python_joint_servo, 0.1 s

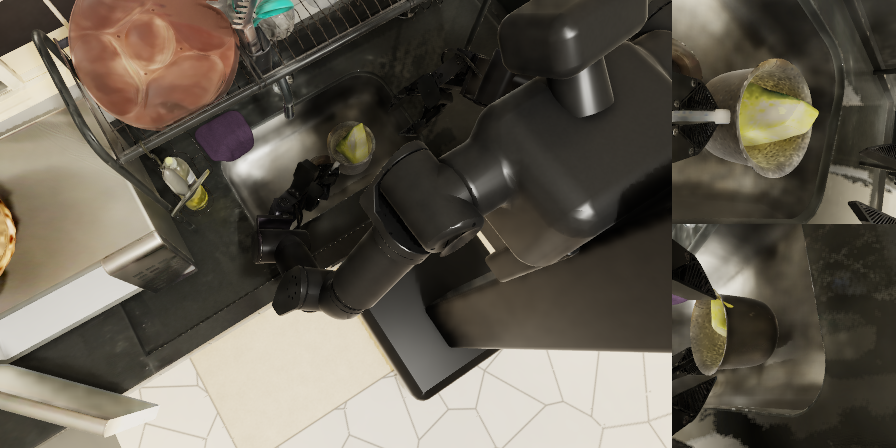R joints 0 -25 35 -117 -157 -43 -54, 311 -1 79, 13 63 -76, -98 20 0, 68. L joints 3 38 -24 -63 9 -26 -47, 314 195 -10, 30 -78 -55, -93 -37 0, 9. Camera -89 431 1216, 21 -13 -97, -52 -85 0
right.servo_j([0.008, -0.432, 0.619, -2.042, -2.735, -0.756, -0.944])
right.gripper.move(0.068)
left.servo_j([0.057, 0.656, -0.420, -1.103, 0.162, -0.452, -0.826])
left.gripper.move(0.009)

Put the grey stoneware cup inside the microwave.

left.servo_j([0.059, 0.656, -0.418, -1.104, 0.163, -0.458, -0.825])
left.gripper.move(0.000)
